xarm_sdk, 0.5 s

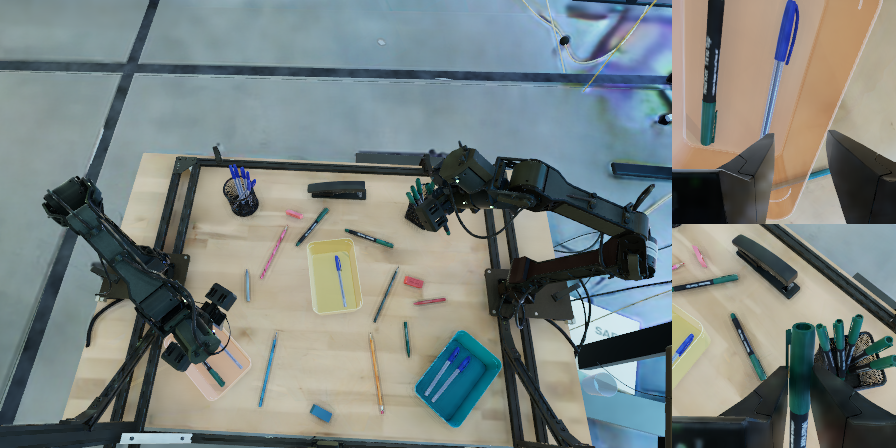R 138 -212 274, 42 39 -82, 68 -73 1, 10. L -154 269 99, -5 -19 -98, 88 -48 5, 27. Camera -298 -6 1039, 42 1 -91, 5 -100 1
right.set_servo_cartesian([138.2, -211.6, 274.3, 179.3, -35.0, 43.6])
right.set_gripper_position(112)
left.set_servo_cartesian([-154.2, 268.9, 99.0, 177.3, 11.0, 60.8])
left.set_gripper_position(290)

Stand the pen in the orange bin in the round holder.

right.set_servo_cartesian([138.1, -211.8, 274.1, 179.3, -35.0, 43.6])
right.set_gripper_position(0)
left.set_servo_cartesian([-161.8, 278.9, 97.4, 176.4, 9.3, 52.6])
left.set_gripper_position(291)
